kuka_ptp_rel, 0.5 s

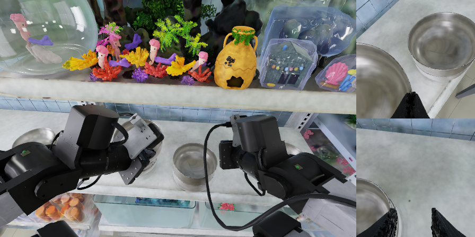R joints 23 36 26 -30 12 13, 236 -170 137, 76 9 -64, 8 -100 -4, 34. L joints -38 42 34 -30 8 17, 193 45 173, 52 -59 -62, -82 -55 -15, 4. Camera -83 -4 555, 73 -5 -68, -5 -100 2

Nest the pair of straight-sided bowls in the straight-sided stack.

R: PTP_REL {A1 -25.38, A2 -1.35, A3 -1.29, A4 -0.44, A5 -13.70, A6 -11.66}
R: GRIP(34.0)
L: PTP_REL {A1 -2.73, A2 2.61, A3 0.99, A4 0.61, A5 -0.84, A6 -1.53}
L: GRIP(0.0)
